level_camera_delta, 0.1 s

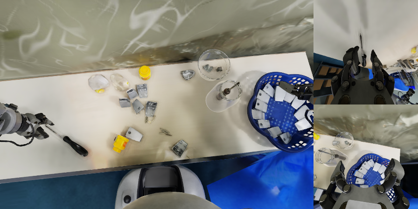R 447 567 222, -23 58 78, 96 -1 29, 121. L -428 746 79, 19 98 -2, 53 -9 84, 31. Camera 797, 0 97 22, 100 0 0

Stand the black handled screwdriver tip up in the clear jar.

R500500500 L487533498493500503490
